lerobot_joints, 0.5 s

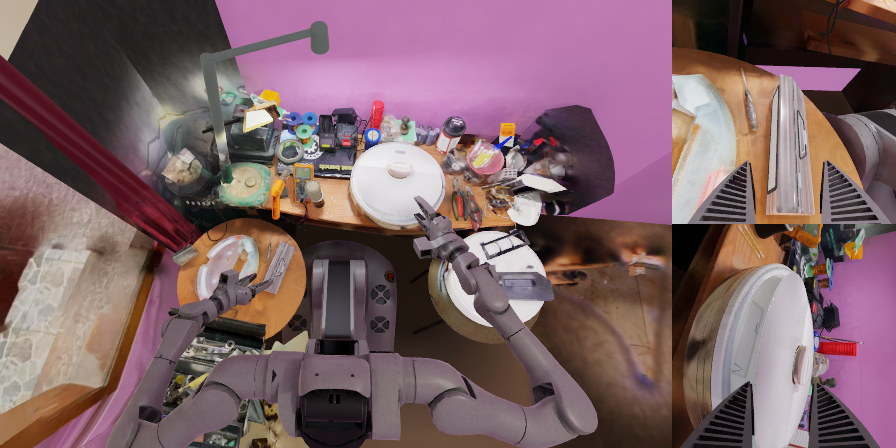R joints -143 -68 39 -137 -20 -11 22, 516 -266 330, 82 31 -47, 45 14 88, 60. L joints 144 48 -28 -122 -55 35 -19, 315 294 77, 52 -44 -73, -30 -90 33, 72. Camera 41 -7 1407, 36 1 -93, 2 -100 -1
{"right_j1.pos": -143.0, "right_j2.pos": -68.5, "right_j3.pos": 39.0, "right_j4.pos": -136.7, "right_j5.pos": -20.3, "right_j6.pos": -11.0, "right_j7.pos": 21.5, "right_grip.pos": 50, "left_j1.pos": 144.1, "left_j2.pos": 48.1, "left_j3.pos": -27.9, "left_j4.pos": -122.2, "left_j5.pos": -55.3, "left_j6.pos": 34.8, "left_j7.pos": -18.6, "left_grip.pos": 60}

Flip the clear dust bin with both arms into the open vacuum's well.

{"right_j1.pos": -142.7, "right_j2.pos": -68.5, "right_j3.pos": 39.1, "right_j4.pos": -136.8, "right_j5.pos": -20.1, "right_j6.pos": -11.0, "right_j7.pos": 21.6, "right_grip.pos": 50, "left_j1.pos": 144.1, "left_j2.pos": 48.1, "left_j3.pos": -27.9, "left_j4.pos": -122.2, "left_j5.pos": -55.3, "left_j6.pos": 34.8, "left_j7.pos": -18.6, "left_grip.pos": 60}
